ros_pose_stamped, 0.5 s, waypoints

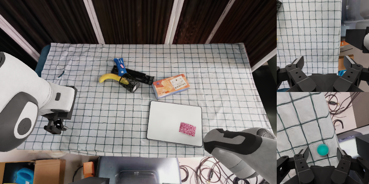R 292 -420 22, 0 -1 -100, -97 25 0, 62. L 331 249 313, 0 -1 -100, -100 -2 0, 85. Camera 203 -23 857, 40 4 -92, 7 -100 -1
right_pose: {position: {x: 0.2923, y: -0.4202, z: 0.0216}, orientation: {x: 0.613, y: -0.790, z: 0.003, w: 0.001}}
right_gripper: {position: 0.0617}
left_pose: {position: {x: 0.3312, y: 0.2493, z: 0.3132}, orientation: {x: 0.716, y: -0.698, z: 0.003, w: 0.005}}
left_gripper: {position: 0.0849}

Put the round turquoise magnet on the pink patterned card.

right_pose: {position: {x: 0.2935, y: -0.4210, z: 0.0205}, orientation: {x: 0.613, y: -0.790, z: 0.004, w: 0.001}}
right_gripper: {position: 0.0218}
left_pose: {position: {x: 0.3311, y: 0.2493, z: 0.3132}, orientation: {x: 0.716, y: -0.698, z: 0.003, w: 0.005}}
